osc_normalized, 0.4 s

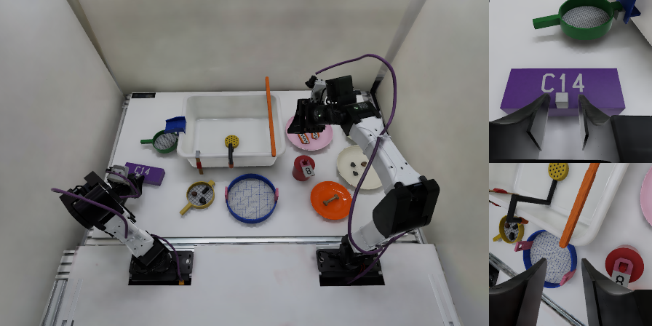R 358 -133 255, 51 55 -66, 38 -83 -41, 39. L 299 427 58, 97 -21 -14, -21 -98 1, 31. Camera -201 36 959, 52 0 -85, -1 -100 0

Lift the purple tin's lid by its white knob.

[0.000, 0.000, 0.000, 0.000, 0.000, 0.000, 0.11, 0.002, 0.002, -0.031, 0.000, 0.000, 0.000, 0.28]
